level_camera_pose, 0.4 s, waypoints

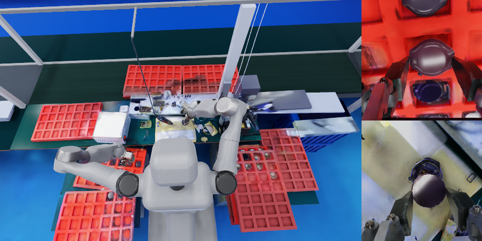R 20 1350 697, -18 97 16, 61 -2 79, 42. L -445 1484 405, 1 100 0, -19 0 -98, 51. Camera 1544, -2 89 46, 100 2 0
R505837424482597516561498579042 L389871351501600500481500402051

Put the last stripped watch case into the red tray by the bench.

R503841427483597516562497579029 L389872352501600500481500402030
